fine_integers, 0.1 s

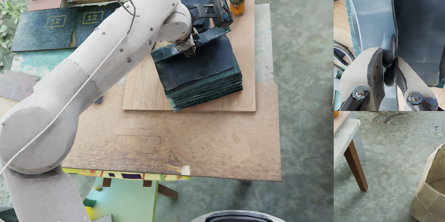R 456 -336 292, 93 27 -24, 28 -96 1, 126. L 576 143 200, 28 -5 -96, -91 -33 -25, 10. Camera 149 1 867, 33 26 -91, 8 -97 -25
45594,-33604,29151,-23190,-3435,-18265,12620,57576,14302,19959,-24330,17454,-3871,951

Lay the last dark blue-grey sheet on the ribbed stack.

45594,-33604,29151,-23191,-3435,-18265,12620,56349,13899,19373,-24531,17578,-3655,0
